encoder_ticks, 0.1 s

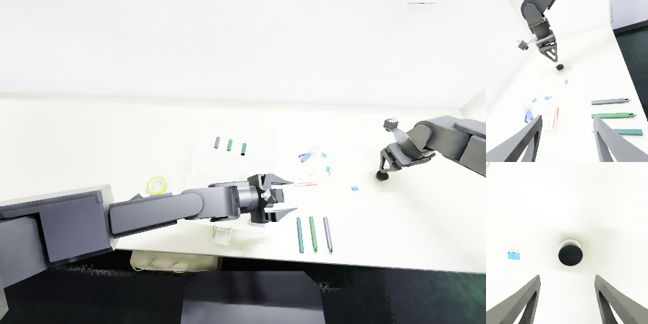R joints -41 50 66 -66 -68 1 63, 538 -410 82, 1 0 -100, 27 -96 1, 57. L joints 33 -29 -82 97 15 -7 -1, 410 -77 173, 20 -93 -31, -94 -9 -34, 55. Torso joints 25. Base. Camera 219 25 645, 52 1 -86, 0 -100 -1
1587,2621,2804,1301,1280,2062,2759,57,2421,1721,1110,3149,2217,1965,2031,55,25,0,0,2048

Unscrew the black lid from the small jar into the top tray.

1587,2620,2804,1319,1280,2073,2745,58,2421,1721,1110,3149,2217,1965,2031,56,25,0,0,2048
